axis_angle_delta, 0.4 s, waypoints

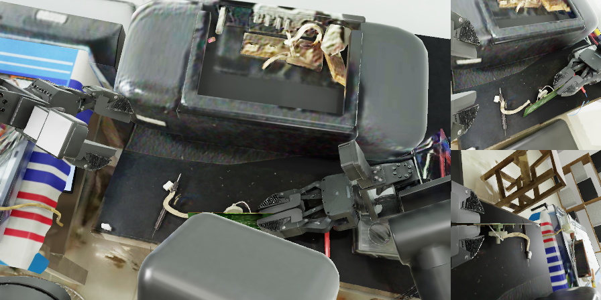R 279 -24 38, -28 89 -37, 93 15 -34, 3. L 331 225 210, 19 -52 -83, -89 26 -37, 46. Camera 42 8 1016, 34 6 -94, 17 -99 0

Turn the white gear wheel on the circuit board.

right position: 0.0 -0.7 1.8; rotation: 0.81 0.02 -0.58 6.4; gripper: 0.0
left position: 0.1 -0.9 -0.1; rotation: 0.19 -0.25 -0.95 17.5; gripper: 4.5
